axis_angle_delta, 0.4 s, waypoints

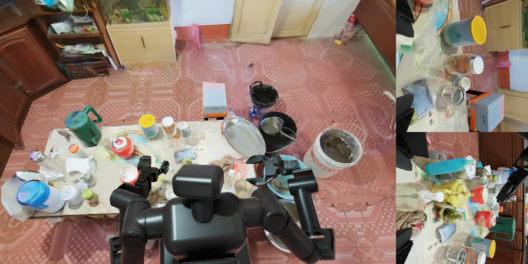R 255 -244 218, 17 88 -44, 98 -19 1, 82. L 368 211 223, 80 -16 -58, -19 -98 1, 82. Camera -123 16 1335, 50 -3 -87, -10 -100 -2

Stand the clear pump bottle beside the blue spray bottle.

right position: 0.0 1.5 -1.0; rotation: 0.08 0.99 0.07 0.3; gripper: 7.6
